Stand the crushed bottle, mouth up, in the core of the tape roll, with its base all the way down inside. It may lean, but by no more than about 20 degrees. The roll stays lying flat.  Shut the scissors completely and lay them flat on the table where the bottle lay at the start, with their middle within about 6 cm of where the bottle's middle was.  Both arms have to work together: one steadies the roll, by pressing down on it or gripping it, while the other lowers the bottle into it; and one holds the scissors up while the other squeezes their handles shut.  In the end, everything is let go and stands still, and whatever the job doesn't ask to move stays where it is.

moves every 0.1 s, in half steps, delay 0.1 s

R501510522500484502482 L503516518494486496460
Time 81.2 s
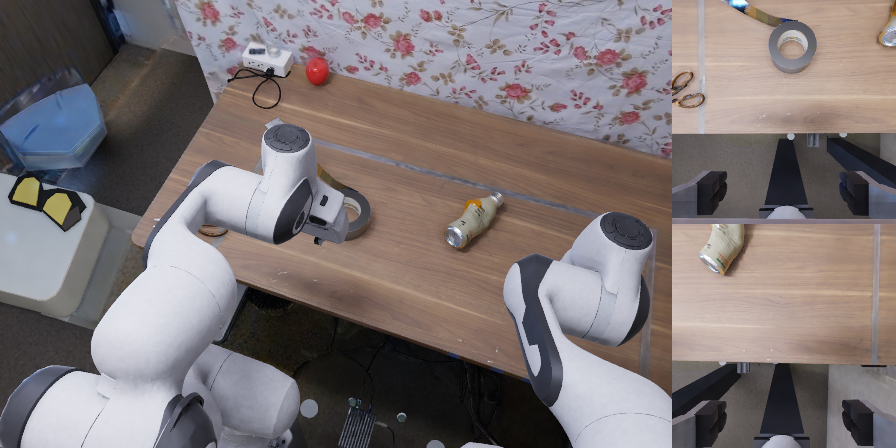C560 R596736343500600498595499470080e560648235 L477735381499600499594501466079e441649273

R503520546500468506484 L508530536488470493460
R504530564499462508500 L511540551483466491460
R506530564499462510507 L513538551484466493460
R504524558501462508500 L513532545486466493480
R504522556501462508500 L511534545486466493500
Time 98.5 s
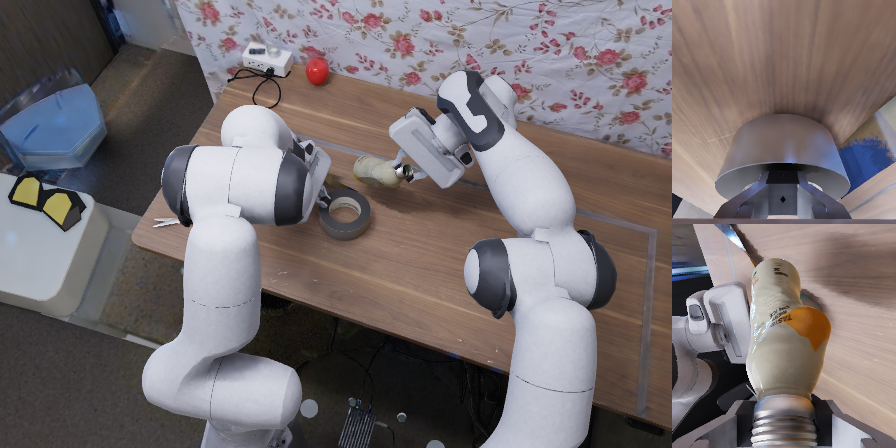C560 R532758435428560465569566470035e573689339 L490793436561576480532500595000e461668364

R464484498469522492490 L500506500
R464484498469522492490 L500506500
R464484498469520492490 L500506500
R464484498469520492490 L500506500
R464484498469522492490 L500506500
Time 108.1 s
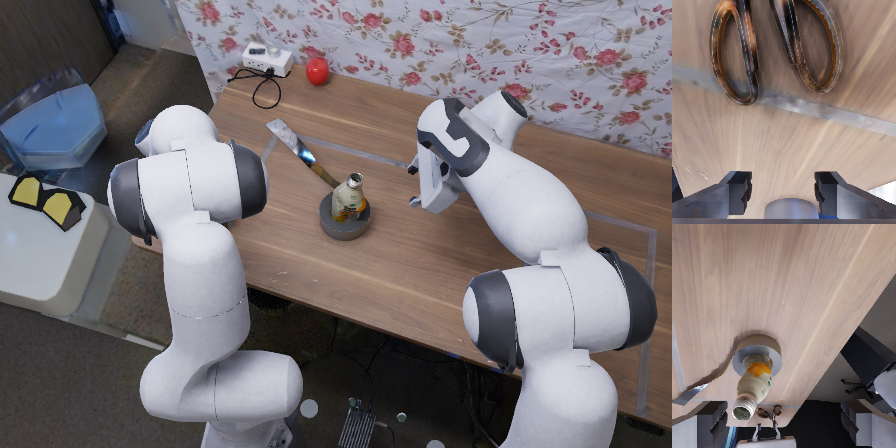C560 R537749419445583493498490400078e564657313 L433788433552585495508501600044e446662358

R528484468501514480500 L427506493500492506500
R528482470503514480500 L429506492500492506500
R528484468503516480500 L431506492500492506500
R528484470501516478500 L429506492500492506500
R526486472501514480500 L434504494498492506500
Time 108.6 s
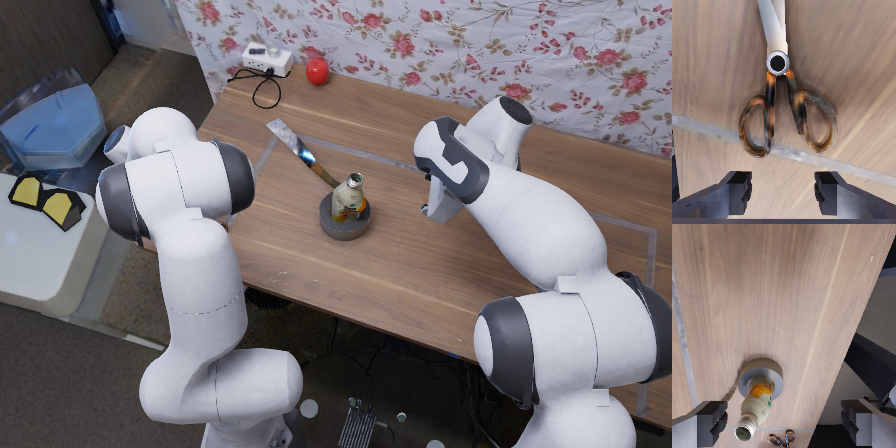C560 R544745412460592501483494402078e565650301 L415790432548588500500500600044e441663359

R517490483501510488500 L458502497498496504500
R515492485501508492500 L470502496498496504500
R515494487499508490500 L472502496
R513490487499508490500 L464502494500496504500
R509492487499506492500 L470502496
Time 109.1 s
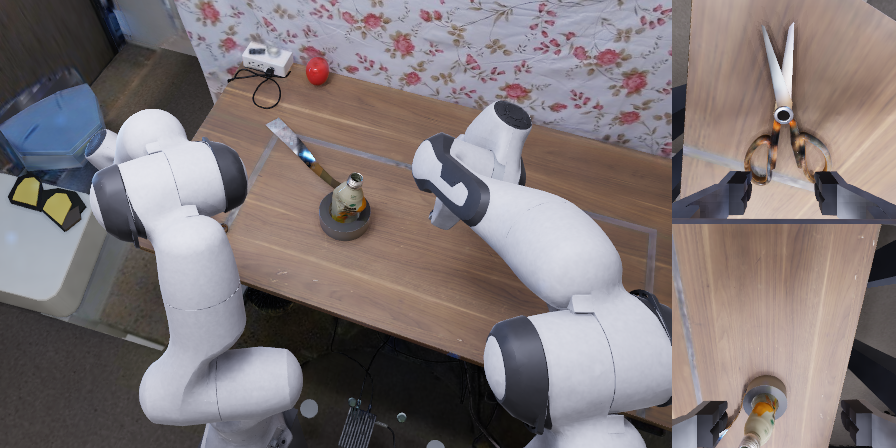C560 R549742407473596505474497404078e566647294 L402791430544590502494500600044e438665361

R509496489502504494500 L480500497500498502500
R509498491502504496500 L486500499
R506496494500504496500 L486500499498498502500
R508496494500504496500 L484500499
R506496494500504496500 L484500497498498502500
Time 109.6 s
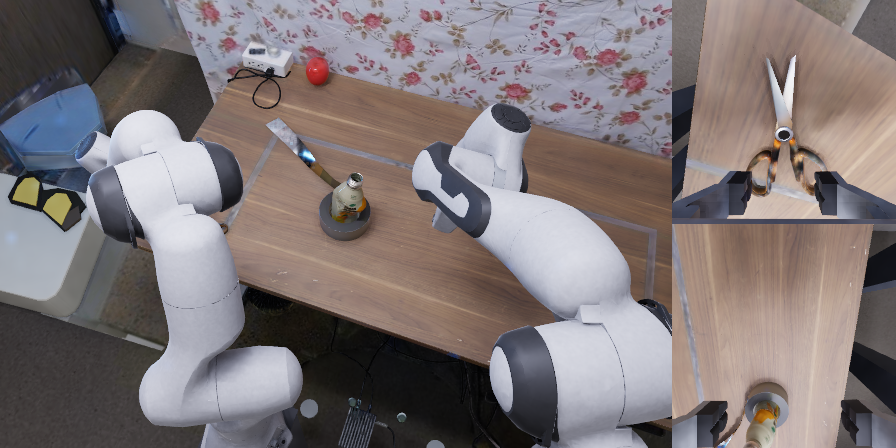C560 R551741404478597506471499404078e567646291 L397791430543590504492500600044e436666361

R508494494500504496500 L486500497
R504496496 L492498497
hold
hold
hold
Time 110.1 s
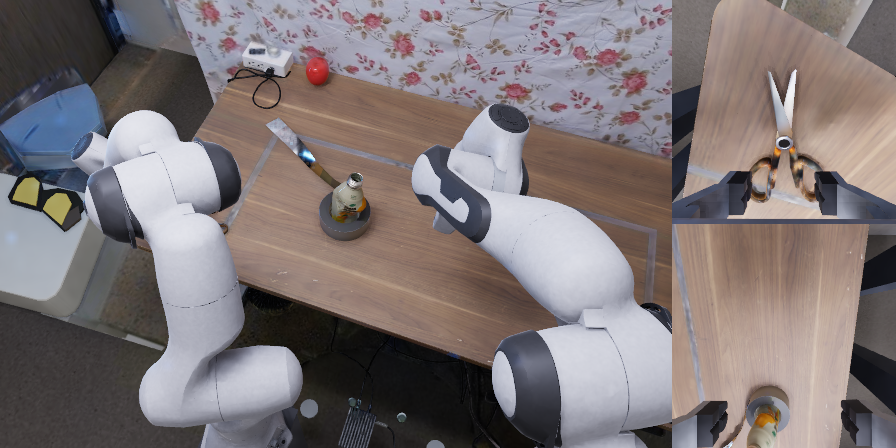C560 R551741404481598506469500405078e567645290 L395791430542591504491500600044e435667361

hold
hold
hold
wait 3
L500524502500498500500
L500542502500496500500
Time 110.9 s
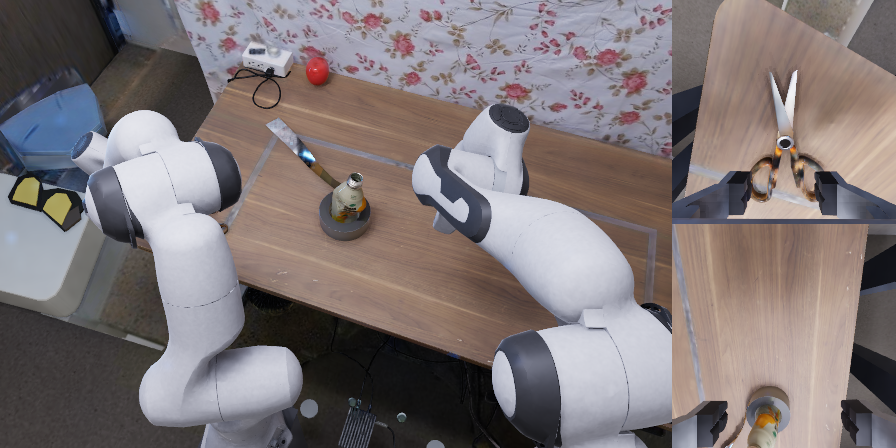C560 R551741404481598506469500405078e567645290 L395791429542591503491501600044e435667362

L500552504
L498536504
L498522504504498500500
L498520502
L500524502
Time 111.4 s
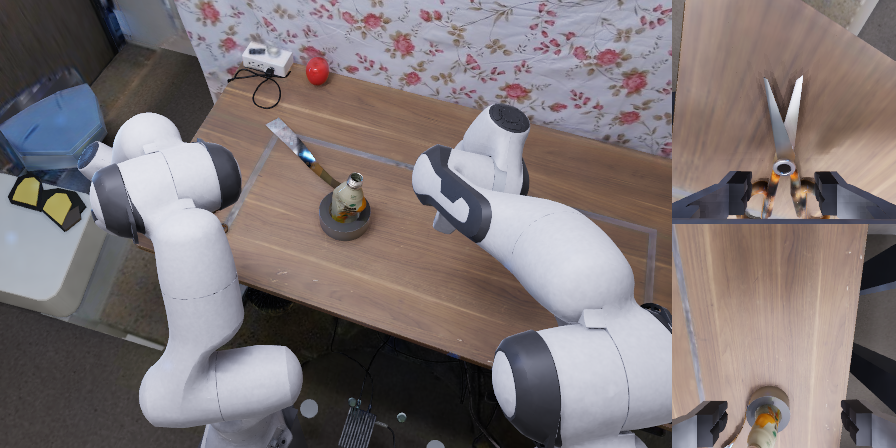C560 R551741404480598506469500405078e567645290 L395800430542591504489501599044e434671365

L500518502
L498514504
L498514502
L500518502
L500516502
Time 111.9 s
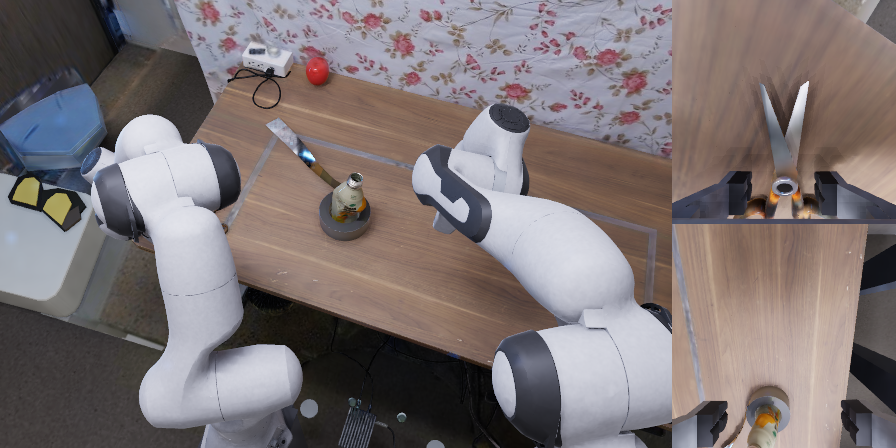C560 R551741404480598506469500405078e567645290 L395804430542591504489501599044e433674367

L500508502
L498504502
hold
hold
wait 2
L498504500
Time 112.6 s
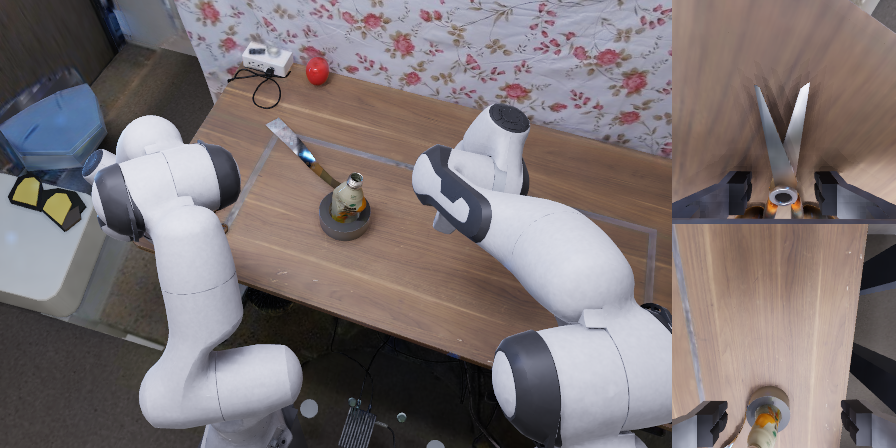C560 R551741404480598506469500405078e567645290 L395806430542591505489500599044e433675368

L500502500500500500494
L500502500500500500494
L500500502500500500489
L500500500500500500489
L500500500500500500489
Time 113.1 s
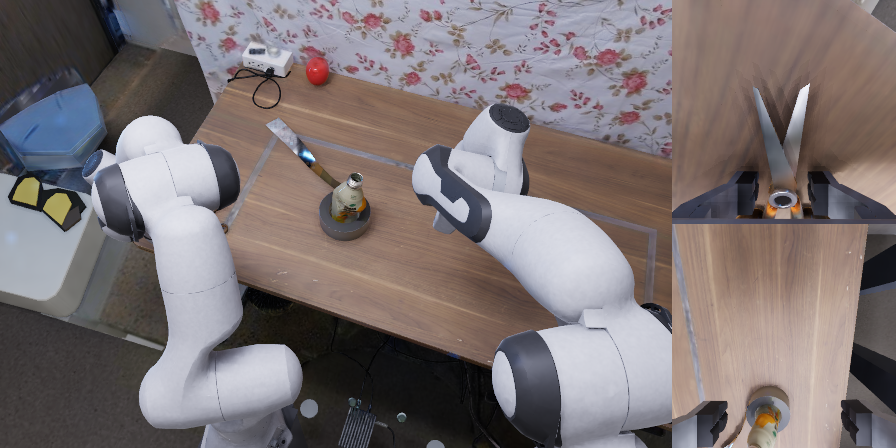C560 R551741404480598506469500405078e567645290 L395806430542591505489500599027e433675368

L500500500500500500490
L500502498500500500490
L500500500500500500491
L500500500500500500494
L500500500500500500494
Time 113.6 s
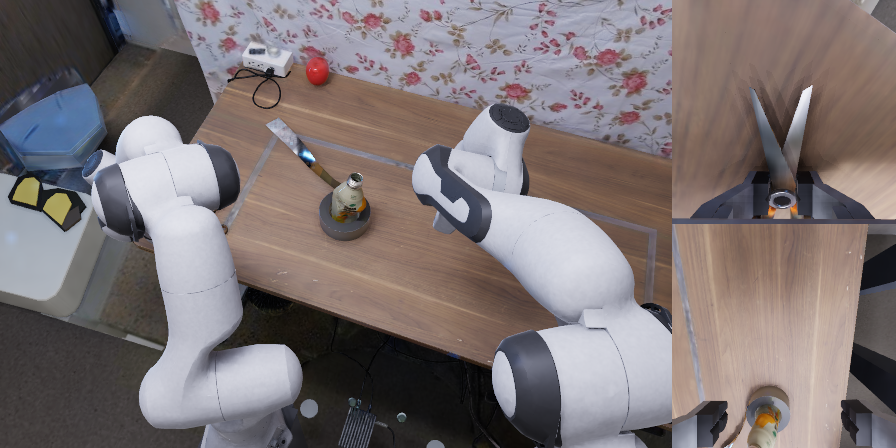C560 R551741404480598506469500405078e567645290 L395806430542591505489500599017e433675368

L500500500500500500504
hold
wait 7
L510454497
L522406497
L556384491498504500500
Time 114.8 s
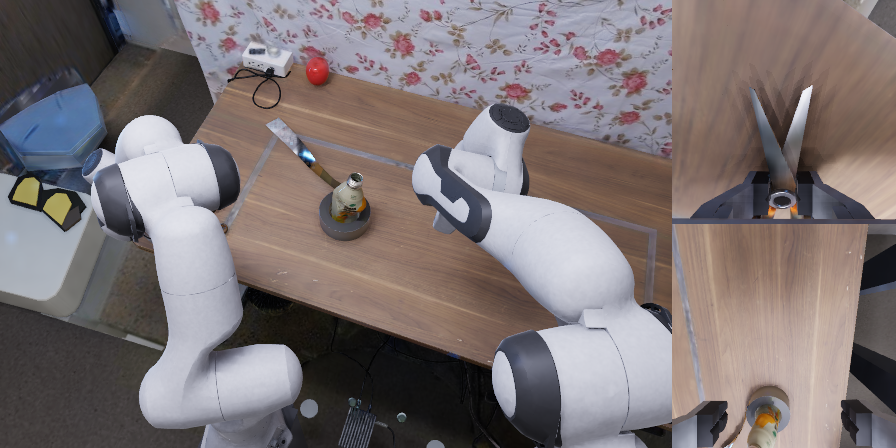C560 R551741404480598506469500405078e567645290 L395805430542591505489500599016e433674368

L579402483498508500500
L593434480498508500500
L591434482500508500500
L591424482500508500500
L591424480498508502500
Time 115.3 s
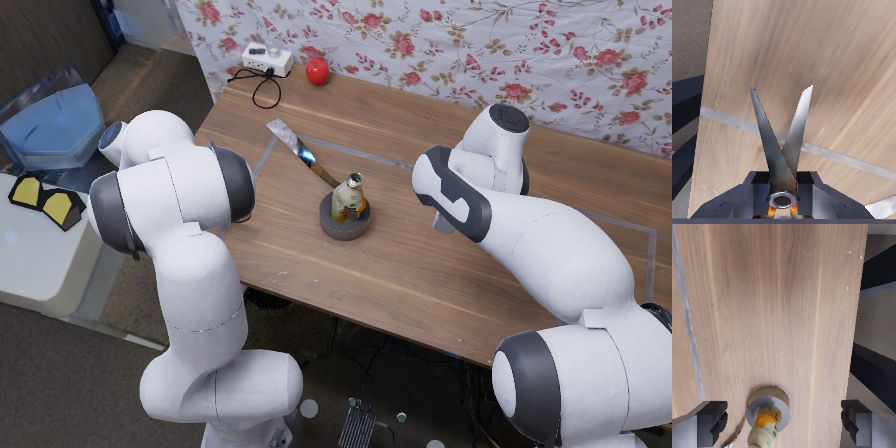C560 R551741404480598506469500405078e567645290 L416779427543590503496499600016e443656349

L593428482498508502500
L593428484498508500500
L593430482500506500500
L593432482498508500500
L583448483500506500500
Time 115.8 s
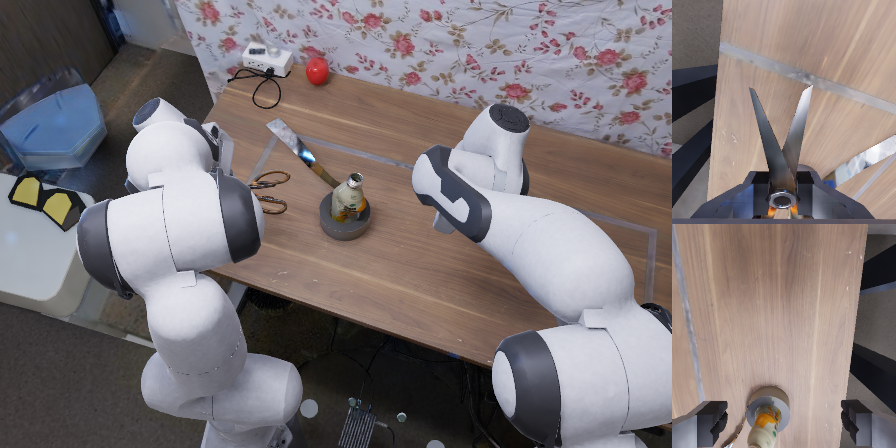C560 R551741404480598506469500405078e567645290 L441760424542591499504499600016e448646331

L569464486498506500500
L561476486498506500500
L544482491
L548482491500504500500
L553486489
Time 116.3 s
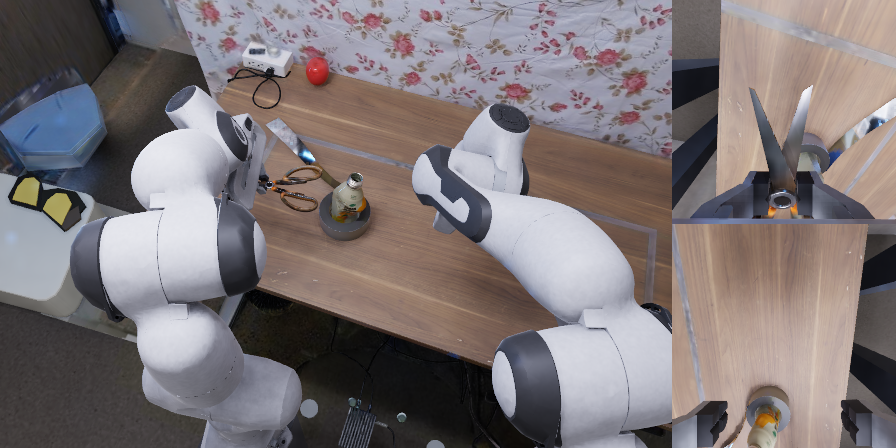C560 R551741404480598506469500405078e567645290 L457753422542591497509500600016e449643322

L573484487500506500500
L554488493
L548494491500504500500
L555498489500504500500
L579496487500506500500
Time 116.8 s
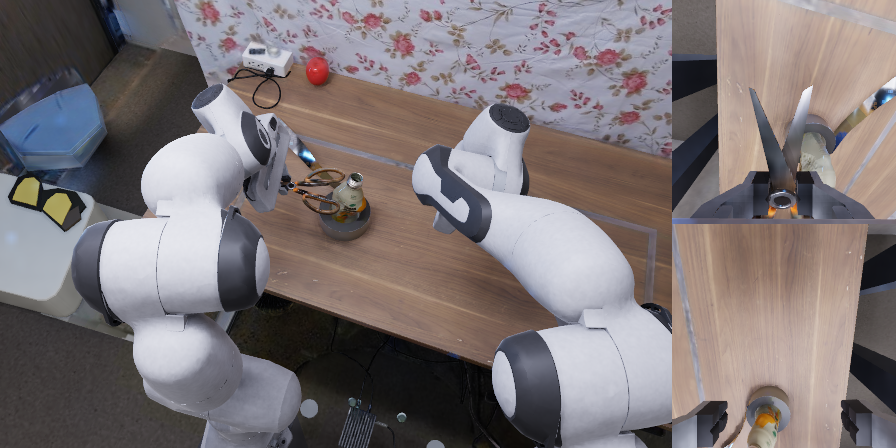C560 R551741404480598506469500405078e567645290 L471750419542591495514500599017e451643319

L554498493
L546500493500504500500
L554500491500504500500
L579500487500506498500
L554502493
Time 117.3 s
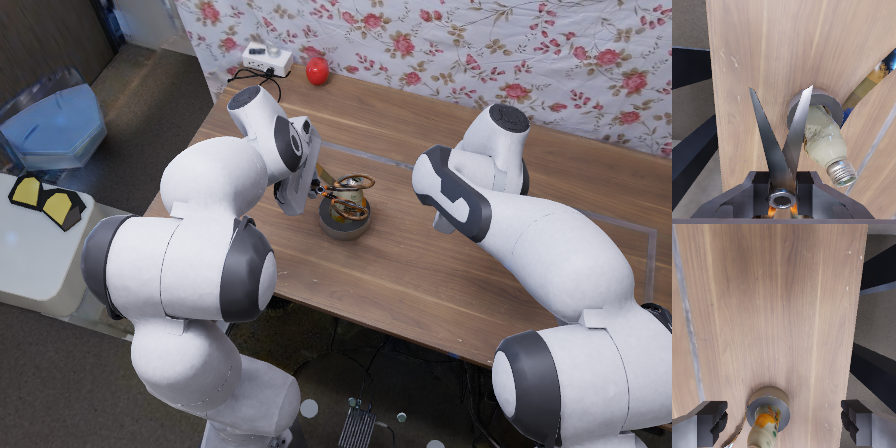C560 R551741404480598506469500405078e567645290 L487750417541591493519499598017e453643319

L546502495498504500500
L556500494498506500500
L579498489500506500500
L554500493
L544502493500504500500
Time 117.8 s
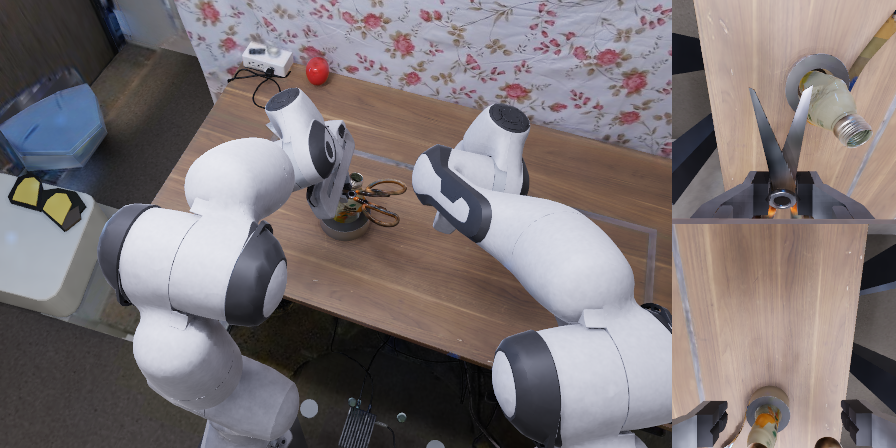C560 R551741404480598506469500405078e567645290 L503750414541591491523499597017e457643320

L556500492498506500500
L578500491498506500500
L556500494
L536500496500502498500
L532498496500504498500
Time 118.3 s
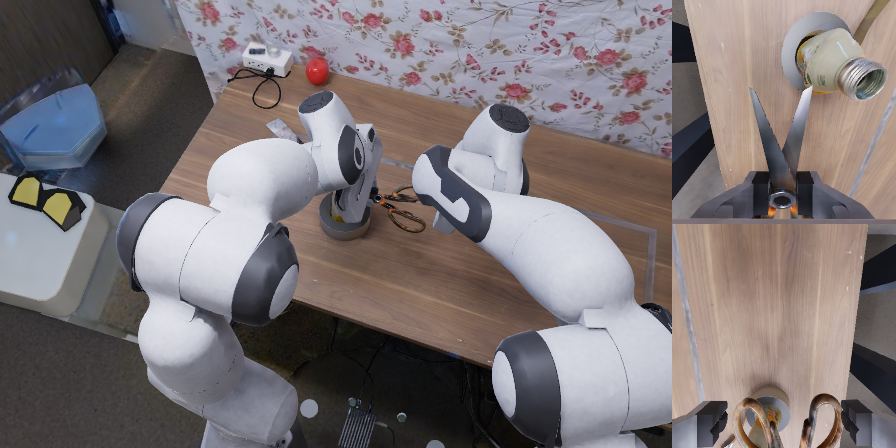C560 R551741404480598506469500405078e567645290 L517751413540591489527500596017e460644323

L540498495
L534500498
L522500499500502500500
L518498497
L516500497
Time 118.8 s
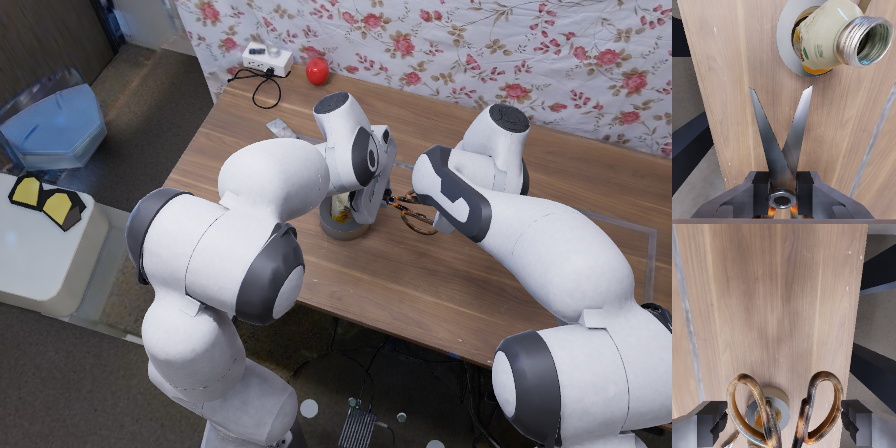C560 R551741404480598506469500405078e567645290 L524751412540591488530499595017e462644324

L514500499
L516500499
L518498499500502500500
L512498499
L506500500
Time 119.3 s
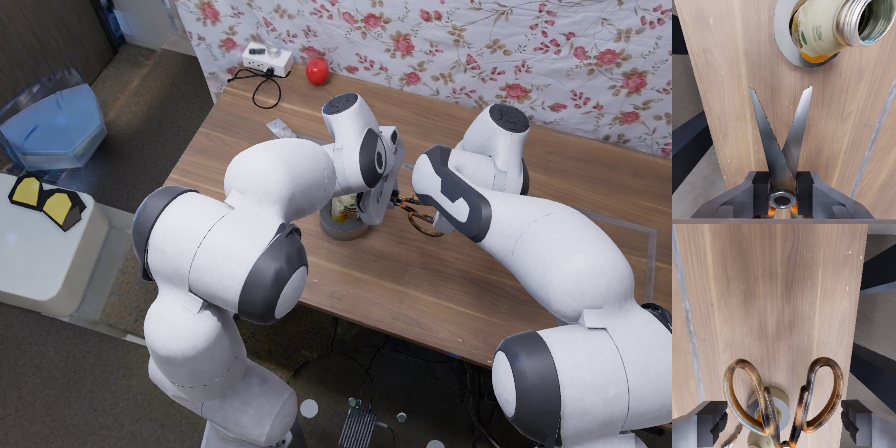C560 R551741404480598506469500405078e567645290 L527751411540591488531499595017e463645325

hold
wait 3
R498518502500502500495
R494532502502502500495
R492540504502502500491
R492528502
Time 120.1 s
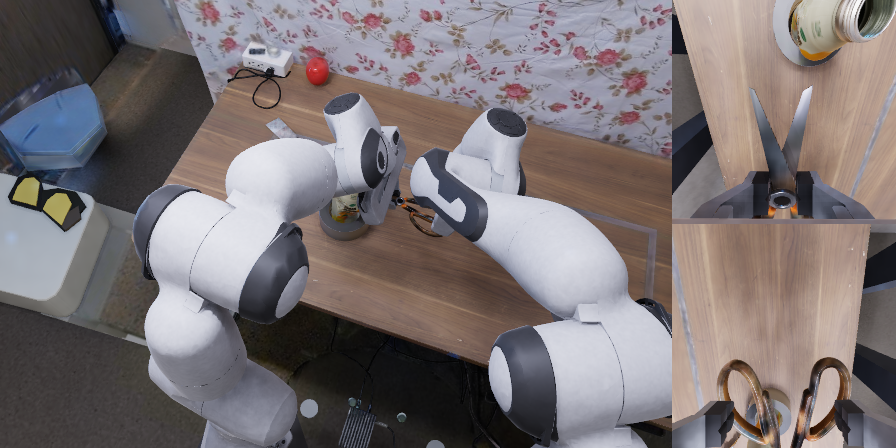C560 R551744404480598506468500405069e567646291 L528751411540591488531499595017e463645325

R494516502502500500495
R496512500
R496516500
R496516500
R498514502
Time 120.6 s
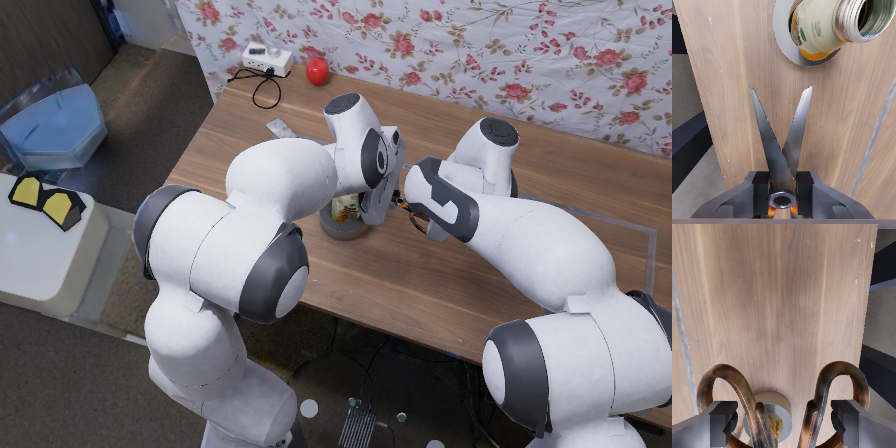C560 R550749404481598507468501405064e565647294 L528751411540591488531499595017e463645325

R496514500
R496510500
R498506500500500500495
R500500500500500500495
R500500500500500500491
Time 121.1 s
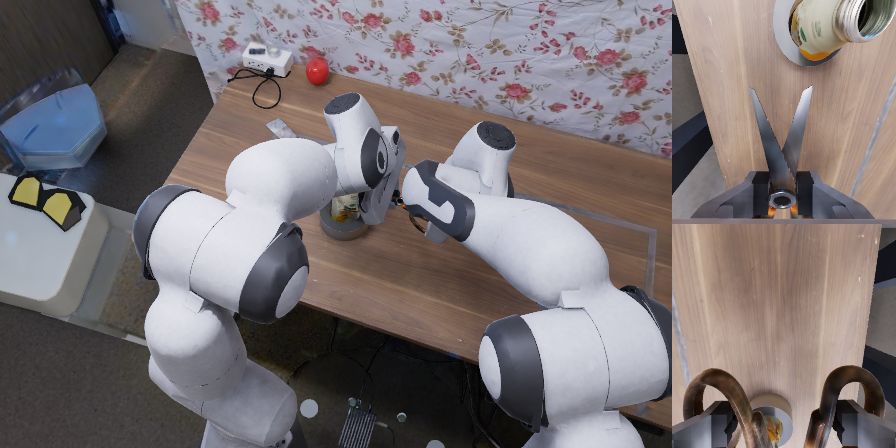C560 R549752404481598507468501405060e565647296 L528751411540591488531499595017e463645325

R500500500500500500491
R500500500500500500495
R498498500500500502491 L500500500500500500504
R498500500500500502491
R498500498500500500491
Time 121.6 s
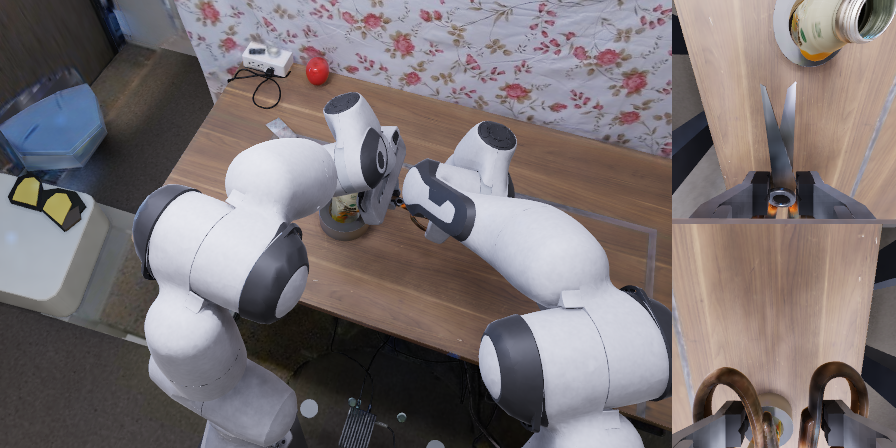C560 R549752405480598507468500405040e565647296 L528751411540591488531499595019e463645325

R498500498500500500491 L500500500500500500504
R500500500500500500491
R500498500500500500491
R500498500500500500491
R500498500500500500495
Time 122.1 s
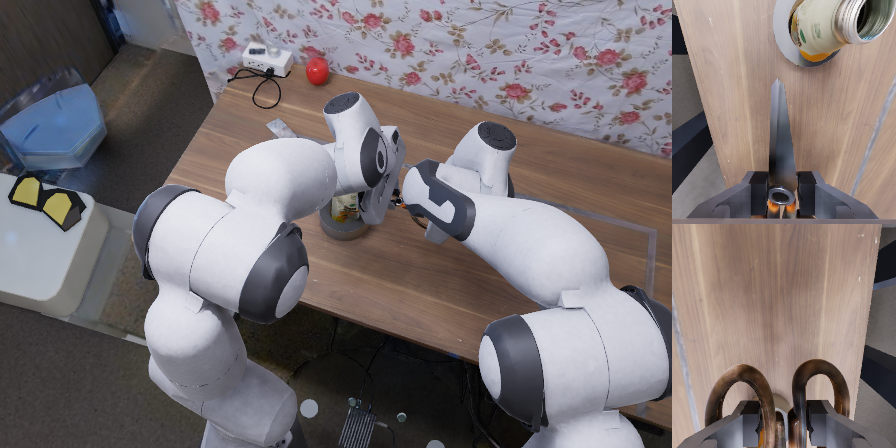C560 R549752404480598507468500405029e565647296 L528751411540591488531499595019e463645325

R500498500500500500491
R500498500500500500495
R500498500500500500495
R500498500500500500495
R500498500500500500506
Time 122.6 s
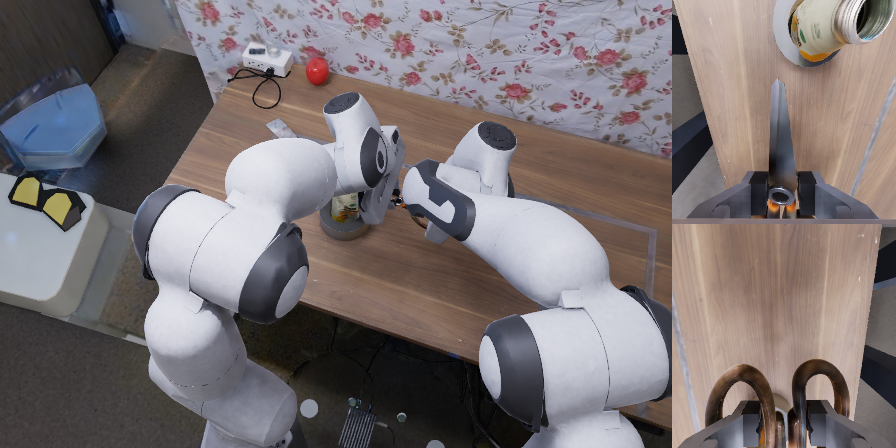C560 R549752404480598507468500405028e565647296 L528750411540591488531499595019e463645325

hold
hold
L500502498500500500526
L500502500500500500526
L500500500500500500520
R502506498 L498498504
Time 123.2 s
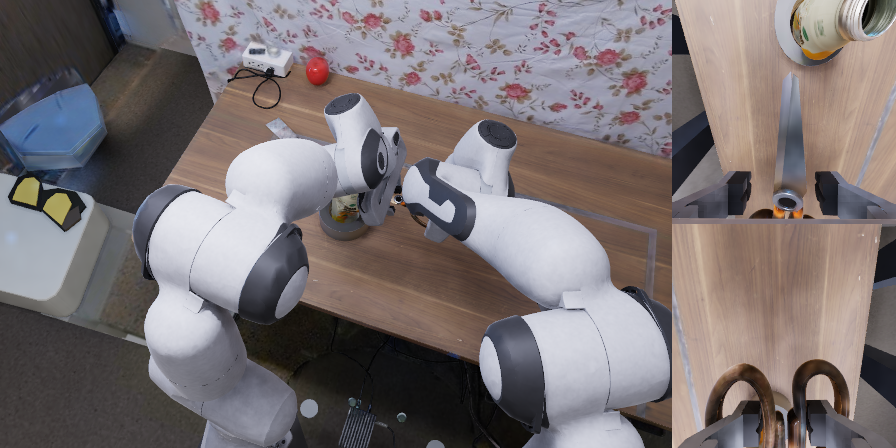C560 R549751405480598507468500405028e565647295 L528751411540591487531500595045e463645325

R502506500
hold
hold
R523520511 L490474505
R543538519 L478450507
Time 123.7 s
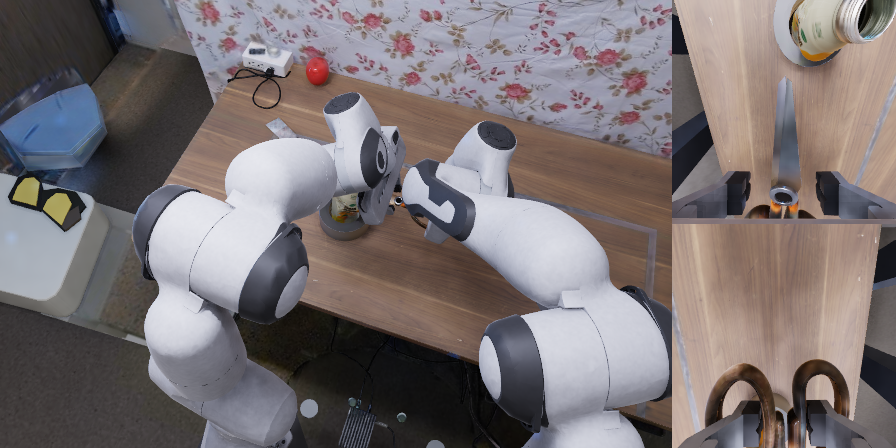C560 R549752404480598507468500405028e565647296 L528751411540591488531499595046e463645325

R558552526 L468430508
R529530518 L478458501
R523524517 L484466503
R533530518 L480458505
R556550525 L471434510
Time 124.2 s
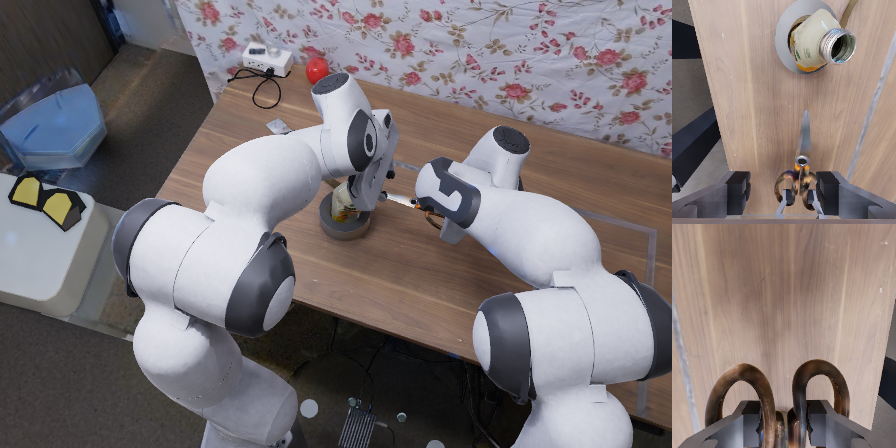C560 R560761409481598507468500405028e565651303 L523738413540591488531499595046e459643319

R537534520 L478454503
R525526518 L494490498
R531528518 L504510498
R554548525
R537534520
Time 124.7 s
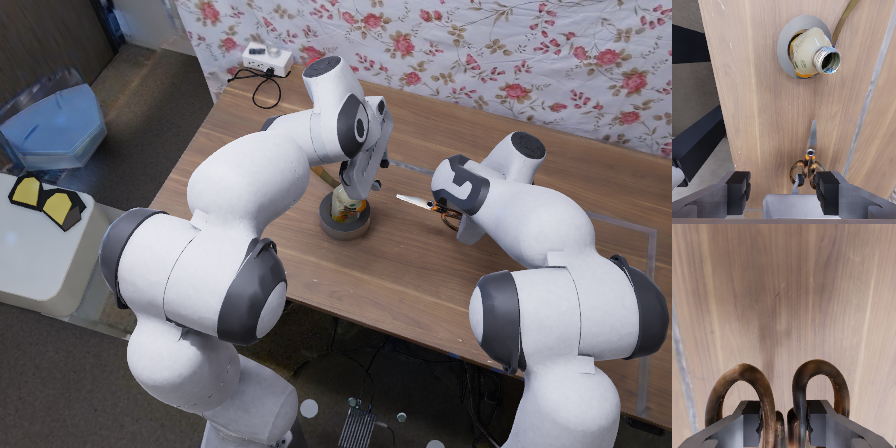C560 R571771414481598507468500405028e566656312 L520732414540591487531500595046e457642316

R525526518
R529530518
R554548525
R537536520
R525526518
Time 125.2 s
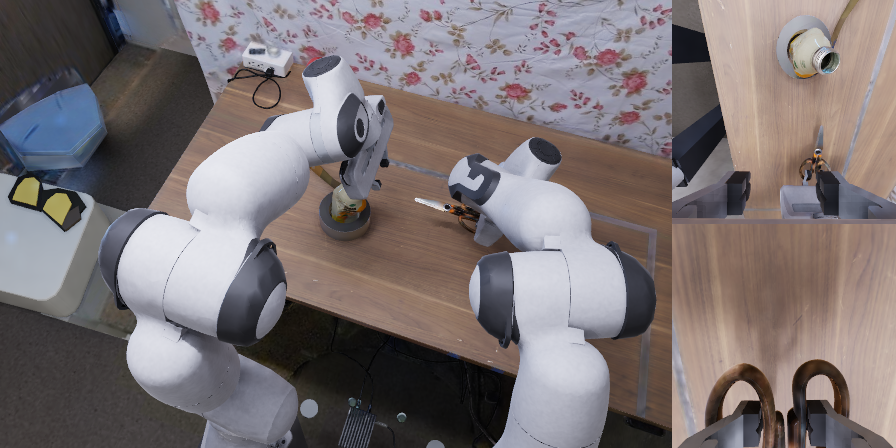C560 R582781419481598507468500405028e569664321 L520731414540591487531499595046e457642316

R529528518
R554548525
R539536518
R521532517
R517534515
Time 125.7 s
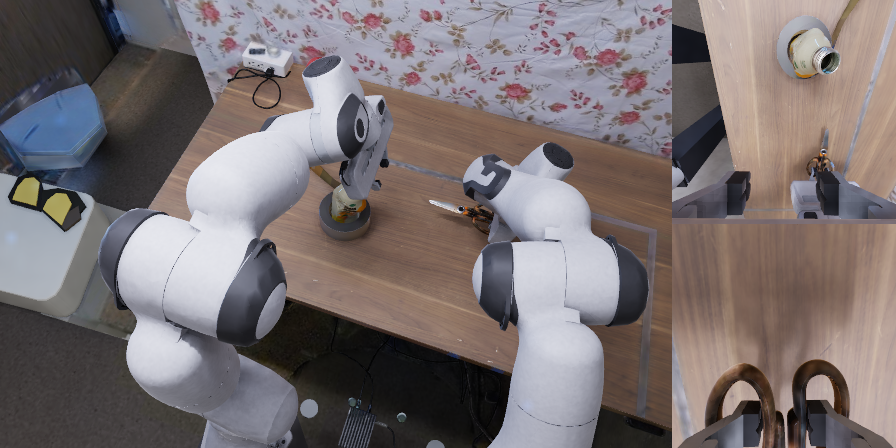C560 R592789423481598507468500405028e572671328 L520731414540591487531499595046e457642316

R533550518
R525536512
R502522508
R492518502
R498530500
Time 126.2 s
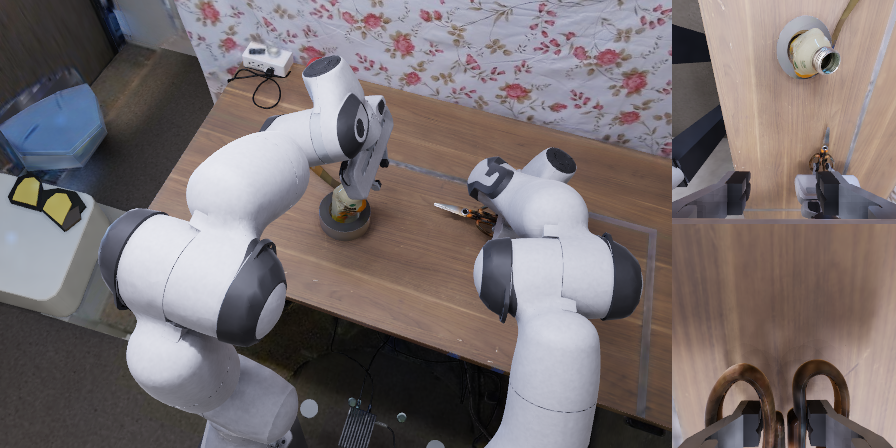C560 R596798425480598507468500405028e574677333 L520731414540591487531499595046e457642316

R502530502
R500518504
R500510504
R500512502
R498516502
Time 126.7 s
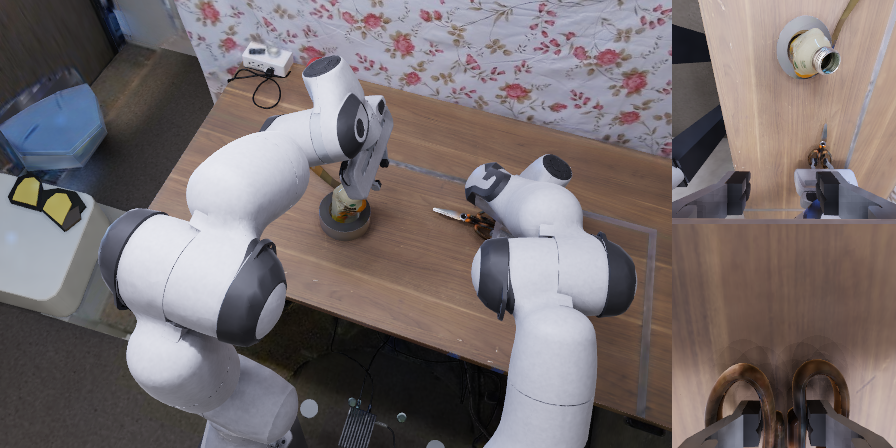C560 R596803425481598507468500405028e574681335 L520731414540591487531499595046e457642316

R498516502
R498514502
R500506502
R500504502
R500504502
